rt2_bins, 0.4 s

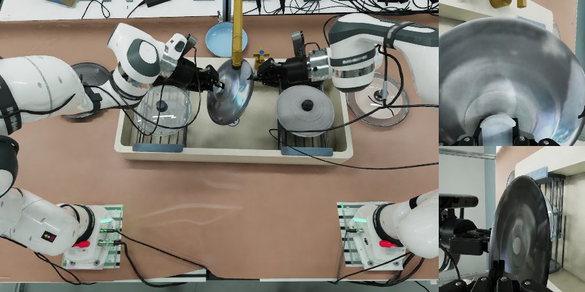R 432 -60 322, 4 94 -34, -2 -34 -94, 4. L 430 45 270, -4 -77 -64, -2 -64 77, 32. Camera -38 30 1035, 32 1 -95, 0 -100 -2

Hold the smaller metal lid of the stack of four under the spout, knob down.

0 129 128 128 128 128 128 253 128 128 128 128 127 128 53
